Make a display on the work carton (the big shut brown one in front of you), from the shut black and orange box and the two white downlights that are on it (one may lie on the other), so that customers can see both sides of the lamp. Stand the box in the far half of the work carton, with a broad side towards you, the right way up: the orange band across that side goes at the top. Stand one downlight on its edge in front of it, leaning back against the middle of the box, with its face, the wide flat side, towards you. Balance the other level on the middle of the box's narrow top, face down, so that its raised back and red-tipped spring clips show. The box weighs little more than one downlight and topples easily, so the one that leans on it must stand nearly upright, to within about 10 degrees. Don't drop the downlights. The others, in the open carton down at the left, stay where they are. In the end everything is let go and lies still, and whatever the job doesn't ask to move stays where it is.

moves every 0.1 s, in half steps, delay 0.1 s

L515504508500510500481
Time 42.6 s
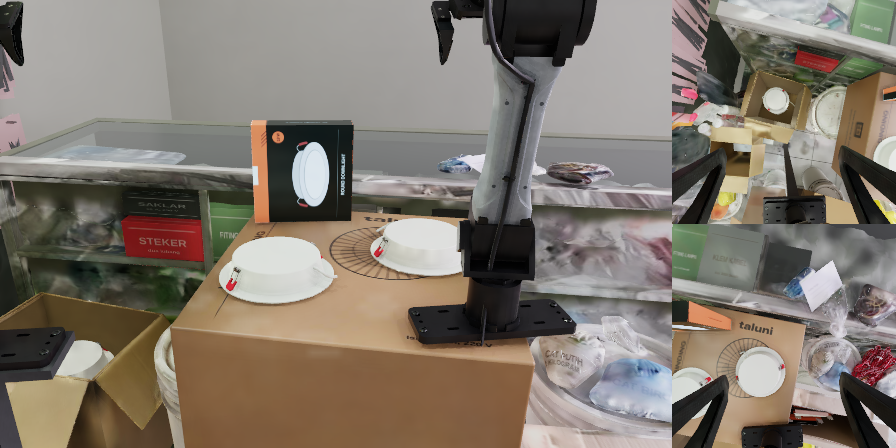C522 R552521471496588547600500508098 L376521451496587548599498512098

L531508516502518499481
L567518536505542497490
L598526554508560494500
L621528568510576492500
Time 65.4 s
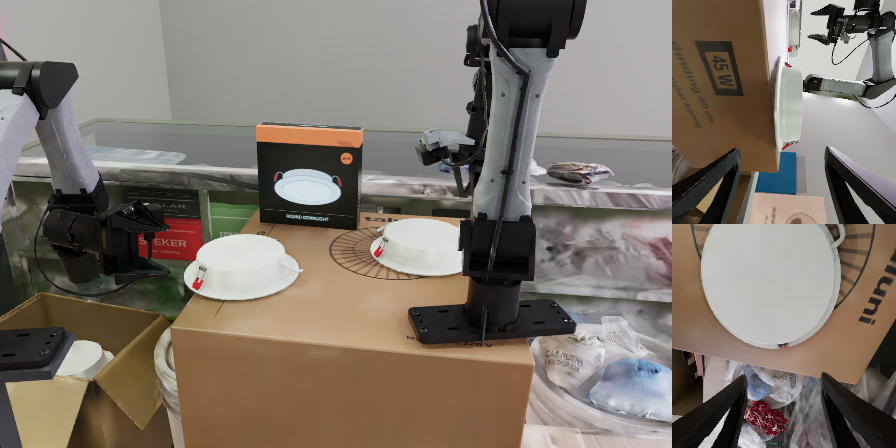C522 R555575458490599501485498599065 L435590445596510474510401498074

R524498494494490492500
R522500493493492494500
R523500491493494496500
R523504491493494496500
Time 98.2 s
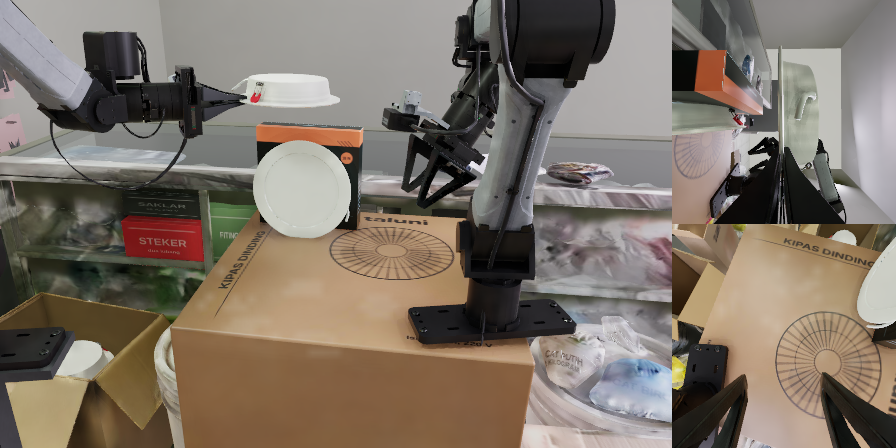C522 R527564435446583488481501598065 L468536471592503538503400502004

L534456538529488483496
L517462531529490483496
L504468524529490483496
L501472519529492483496
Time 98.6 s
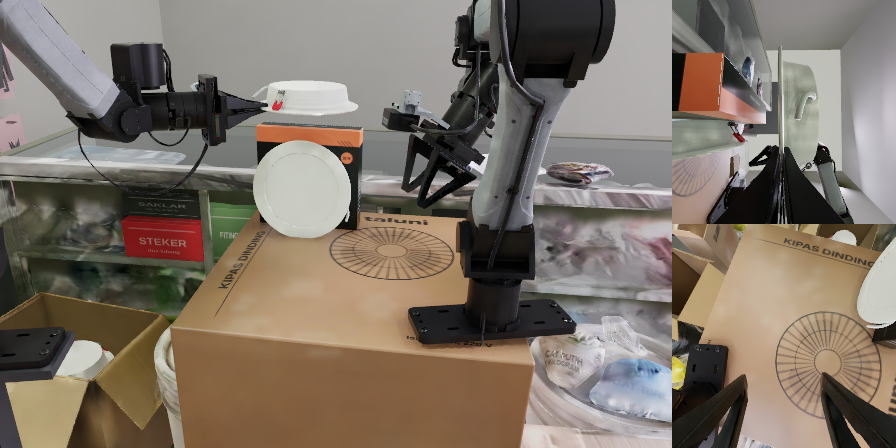C522 R527564435446583488481501598065 L472540474592502540502400501004

L498480514527492484496
L498490510524494488496
L498496508517494490496
L499496510515494491496
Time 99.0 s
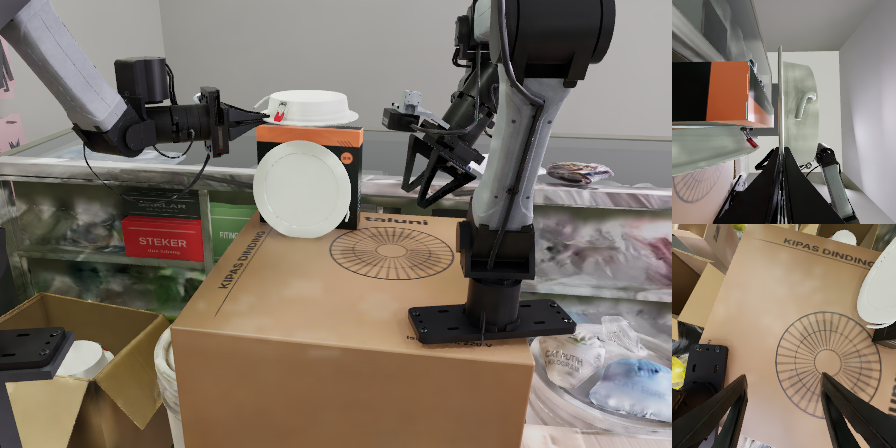C522 R527564435446583488481501598065 L472546475591503540502400502004

L499488510515494491496
L499484510515494491496
L498486508512494493496
L498492508510494494496
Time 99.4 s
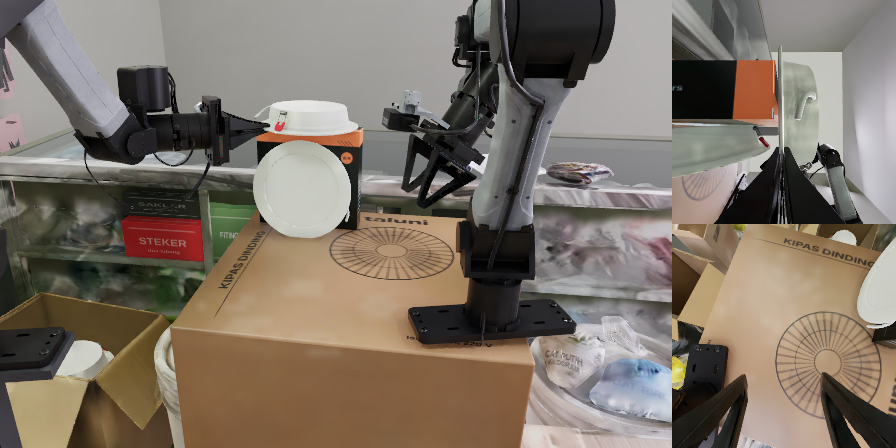C522 R527564435446583488481501598065 L472548475591503540503400503004

L498498508507494496496
L498502508507494496496
L498508508505494497496
L498514508502494499496
L499514510502494499496
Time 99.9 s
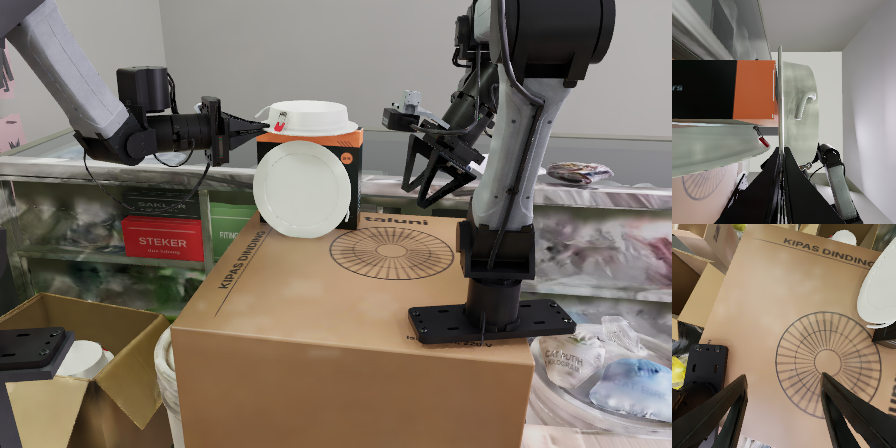C522 R527564435446583488481501598065 L472548475591503540502400503004

L499514510502494499496
L499514510502494499496
L500514508502494499496
L498514510502494499496
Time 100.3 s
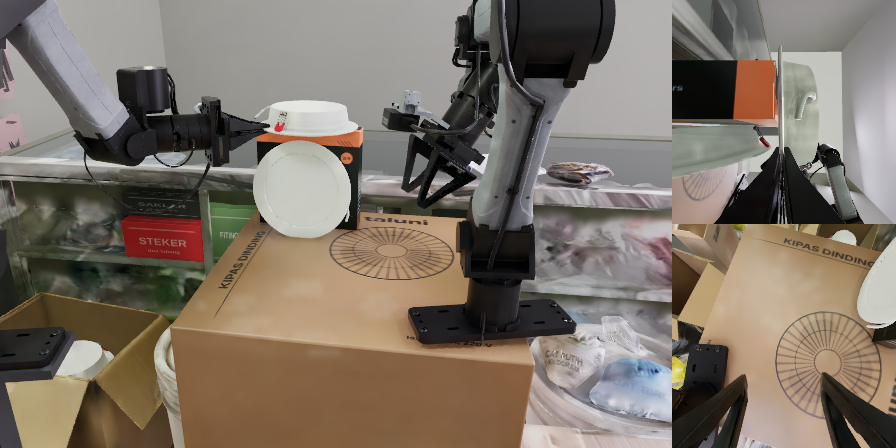C522 R527564435446583488481501598065 L472548475591503540502400502004

L498512508
L499512506
L499510506
L499512506
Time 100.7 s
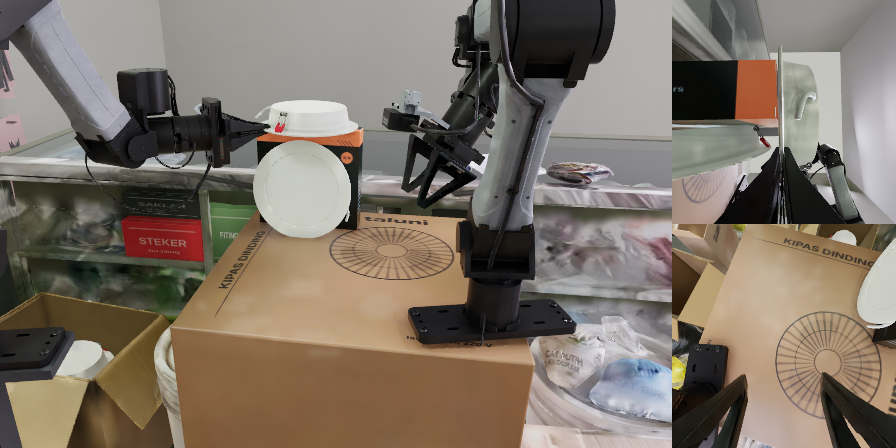C522 R527564435446583488481501598065 L472548475591502541502400501004

L499512506
L498510508
L498512508
L499510506
L499510506
L499510506
L499506506500494498526
L499502506502494499526
L499494504502496499520
L501478502507498496500
L498474500507498496500
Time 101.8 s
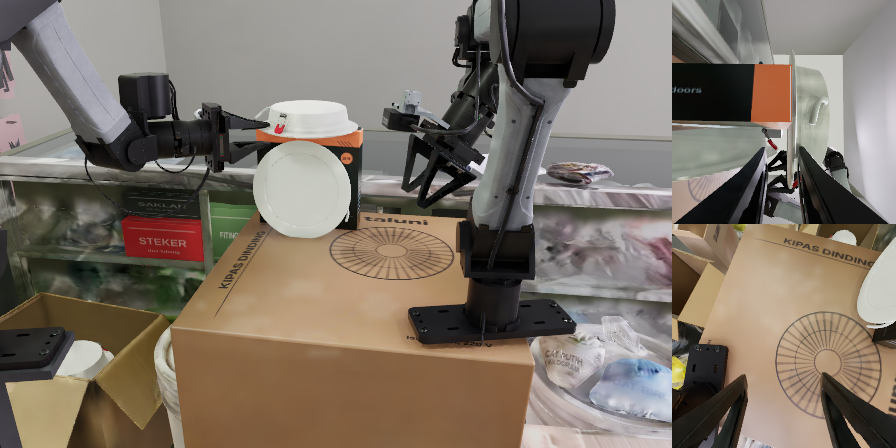C522 R527564435446583488481501598065 L472551475591504542503400504029

L494472499510498494500
L481474493510498494500
L469472486510498494500
L452464477512500495500
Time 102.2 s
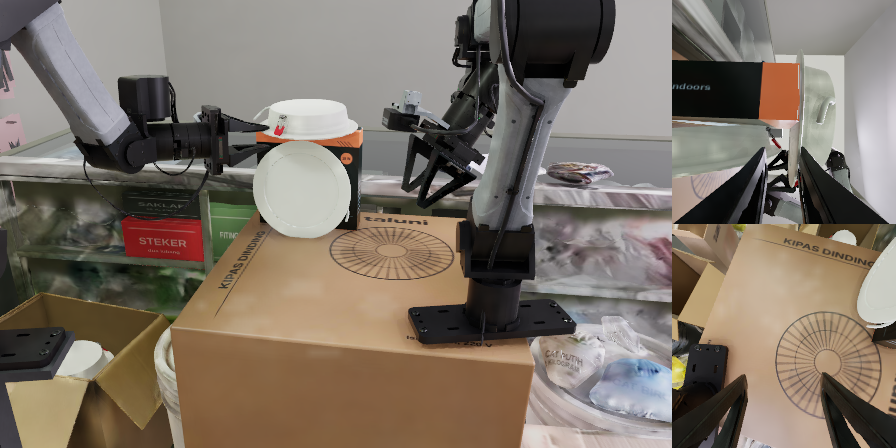C522 R527564435446583488481501598065 L471552474591506542504400505029

L438456476512500493500
L427446471514500493500
L428442465514502493500
L443444465514504493500
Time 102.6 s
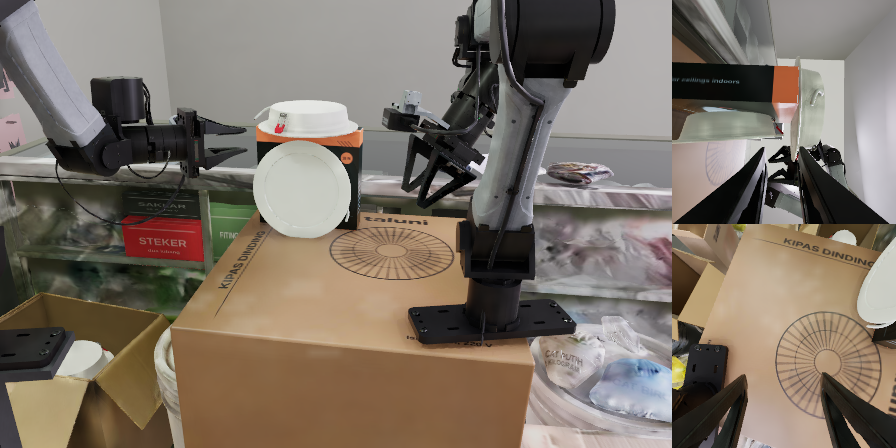C522 R527564435446583488481501598065 L459551471589506545503400506029

L453448467514506493500
L462458472512508495500
L463462474509506496500
L469462476511506497500
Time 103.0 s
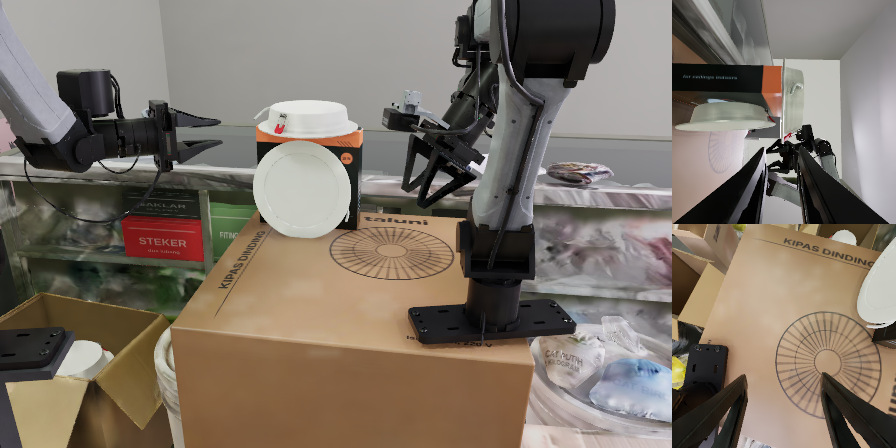C522 R527564435446583488481501598065 L452548467589504545502400505029

L475462477511506497500
L480468480511504497500
L481470485509504496500
L483470485509504498500
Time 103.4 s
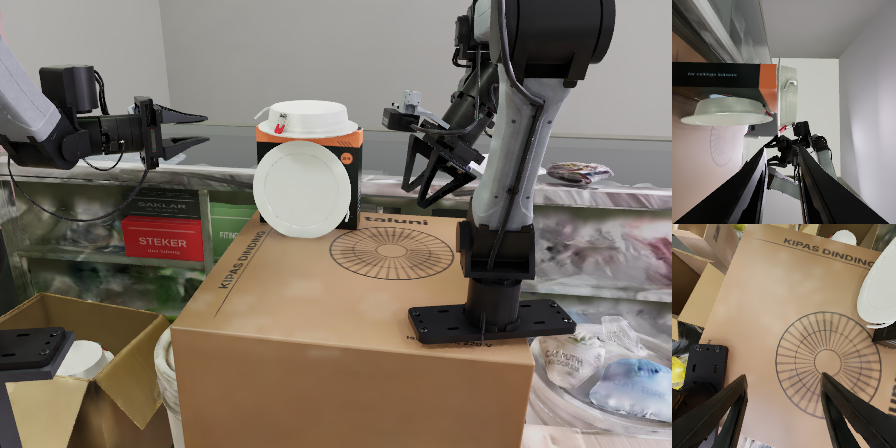C522 R527564435446583488481501598065 L449546465590503544501400504029

L483468487511504497500
L483468485511502497500
L485472486511502497500
L490470489511502497500
